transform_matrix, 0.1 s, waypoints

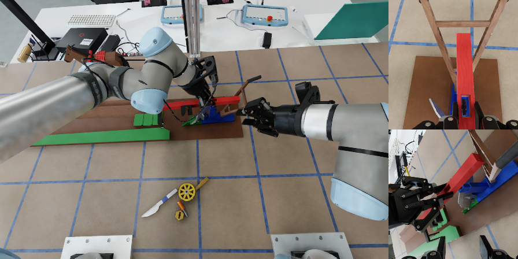R 458 -150 244, 44 62 -65, -35 -55 -76, 43. L 578 -64 163, 3 -50 -87, -100 -6 0, 21. Camera 219 -14 696, 41 3 -91, -2 -100 -5
right matrix: 0.828 -0.352 0.436 0.458 -0.560 -0.549 0.621 -0.150 0.021 -0.758 -0.652 0.244; gripper: 0.043
left matrix: 0.050 -0.998 0.030 0.578 -0.866 -0.058 -0.496 -0.064 0.497 -0.001 -0.868 0.163; gripper: 0.021

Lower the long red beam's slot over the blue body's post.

right matrix: 0.830 -0.347 0.437 0.458 -0.558 -0.549 0.622 -0.151 0.024 -0.760 -0.650 0.244
left matrix: 0.049 -0.998 0.028 0.578 -0.865 -0.056 -0.499 -0.062 0.500 0.000 -0.866 0.150; gripper: 0.000
